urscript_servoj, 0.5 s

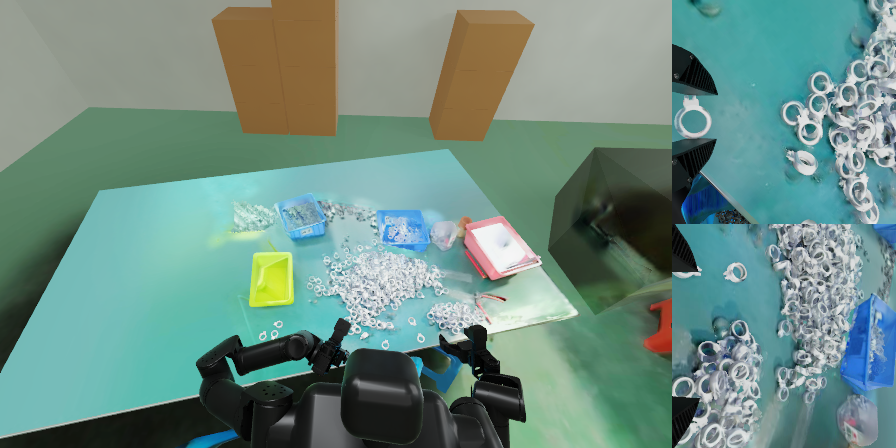R joints 25 -16 -29 -152 -7 71 39, 365 -336 106, 76 22 -61, 27 -96 0, 94. L joints -37 54 -61 -140 120 43 81, 286 88 52, 37 -19 -91, -46 -89 0, 37. Camera -60 77 1196, 66 4 -75, 6 -100 0
servoj([0.4434, -0.2810, -0.5126, -2.6567, -0.1146, 1.2368, 0.6801]) # right
rq_move(0) # right
servoj([-0.6491, 0.9502, -1.0649, -2.4480, 2.0892, 0.7535, 1.4077]) # left
rq_move(155) # left

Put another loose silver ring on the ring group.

servoj([-0.6506, 1.0582, -1.0233, -2.4568, 2.0746, 0.7805, 1.2910]) # left
rq_move(255) # left
